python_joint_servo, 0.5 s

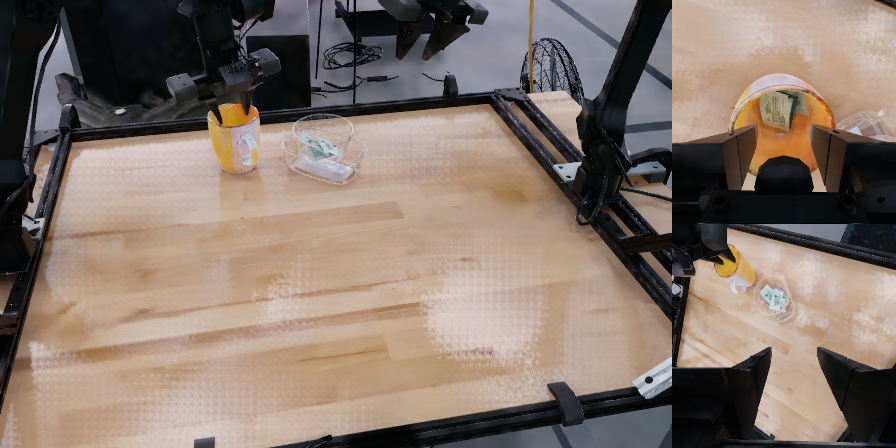R joints -22 85 88 -74 -1 44, 117 -168 235, 11 31 -94, 41 -88 -24, 51. L joints 34 116 98 -66 -1 106, 223 116 105, 6 -8 -99, 30 -95 10, 41. Camera -758 120 616, 78 -15 -61, -18 -98 0
right.servo_j([-0.393, 1.482, 1.537, -1.285, -0.025, 0.772])
right.gripper.move(0.051)
left.servo_j([0.586, 2.029, 1.705, -1.158, -0.014, 1.842])
left.gripper.move(0.041)

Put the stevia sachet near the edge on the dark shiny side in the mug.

right.gripper.move(0.052)
left.servo_j([0.592, 1.969, 1.819, -1.314, -0.004, 1.773])
left.gripper.move(0.042)
